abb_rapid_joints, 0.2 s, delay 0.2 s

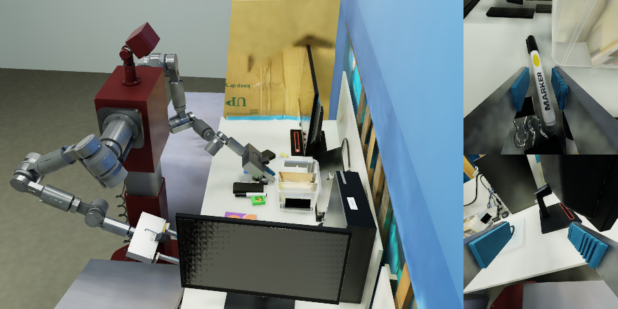R joints 32 -100 84 123 -24 3 -148, 227 -385 163, 93 0 -36, -12 -94 -32, 74. L joints -94 -87 144 -93 36 71 -66, 502 232 21, 72 6 -69, 9 -100 0, 29. Camera 503 -1498 1314, -9 82 -56, 99 10 0
T_ROB_R: MoveAbsJ [32.4,-99.8,83.9,123.0,-24.0,2.8,-147.8], vmax, fine, tool0;
T_ROB_R: g_MoveTo 74.0;
T_ROB_L: MoveAbsJ [-94.4,-86.5,144.5,-93.1,35.6,70.9,-66.2], vmax, fine, tool0;
T_ROB_L: g_MoveTo 29.1;

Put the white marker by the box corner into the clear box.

T_ROB_L: MoveAbsJ [-94.5,-86.6,144.3,-92.1,35.7,70.1,-66.4], vmax, fine, tool0;
T_ROB_L: g_MoveTo 0.0;
